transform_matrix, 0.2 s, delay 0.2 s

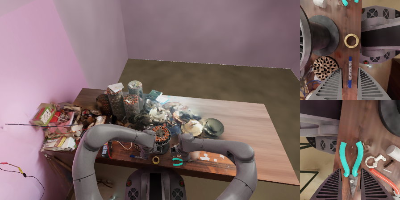R 442 -215 21, 0 -9 -100, 100 3 0, 51. L 454 65 110, 18 9 -98, -98 14 -17, 40. Camera -44 8 1221, 68 2 -73, 0 -100 -2
right matrix: -0.033 0.999 0.001 0.442 0.995 0.033 -0.090 -0.215 -0.090 -0.002 -0.996 0.021; gripper: 0.051
left matrix: -0.122 -0.975 0.185 0.454 -0.986 0.140 0.086 0.065 -0.110 -0.172 -0.979 0.110; gripper: 0.040

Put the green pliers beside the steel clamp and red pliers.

right matrix: -0.034 0.999 0.000 0.442 0.995 0.034 -0.090 -0.214 -0.090 -0.003 -0.996 0.032; gripper: 0.057
left matrix: -0.122 -0.975 0.185 0.454 -0.986 0.140 0.086 0.064 -0.110 -0.172 -0.979 0.110
